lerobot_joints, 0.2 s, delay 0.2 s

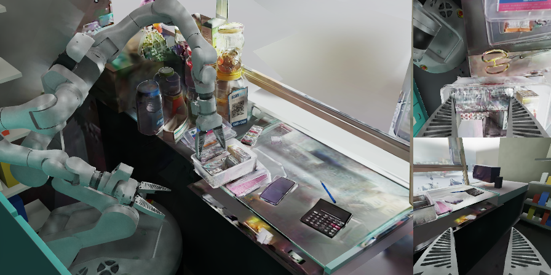R joints -128 3 9 -162 6 -16 6, 337 -262 99, 93 1 -37, 1 -100 1, 119. L joints -77 26 132 -102 49 -53 -9, 470 66 99, 11 -13 -99, 77 64 0, 111. Camera 609 -1489 1236, -8 82 -56, 99 10 0
{"right_j1.pos": -127.7, "right_j2.pos": 2.7, "right_j3.pos": 9.3, "right_j4.pos": -162.2, "right_j5.pos": 5.7, "right_j6.pos": -16.2, "right_j7.pos": 6.2, "right_grip.pos": 99, "left_j1.pos": -76.8, "left_j2.pos": 26.4, "left_j3.pos": 131.9, "left_j4.pos": -102.4, "left_j5.pos": 49.4, "left_j6.pos": -53.4, "left_j7.pos": -9.4, "left_grip.pos": 92}

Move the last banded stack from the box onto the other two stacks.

{"right_j1.pos": -127.7, "right_j2.pos": 2.7, "right_j3.pos": 9.3, "right_j4.pos": -162.2, "right_j5.pos": 5.7, "right_j6.pos": -16.2, "right_j7.pos": 6.2, "right_grip.pos": 99, "left_j1.pos": -79.2, "left_j2.pos": 26.7, "left_j3.pos": 131.1, "left_j4.pos": -101.5, "left_j5.pos": 48.5, "left_j6.pos": -56.0, "left_j7.pos": -8.0, "left_grip.pos": 83}
